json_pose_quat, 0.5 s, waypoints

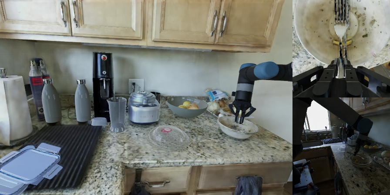R 536 -99 111, -21 23 -95, -75 -66 0, 10. Camera 106 666 431, 87 -41 -29, -41 -91 5
{"arm": {"position": [0.536, -0.099, 0.111], "rotation": [0.064, -0.900, 0.406, 0.143], "gripper": 0.010}}

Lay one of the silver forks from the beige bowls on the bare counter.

{"arm": {"position": [0.448, -0.291, 0.126], "rotation": [0.012, -0.974, 0.224, 0.020], "gripper": 0.000}}
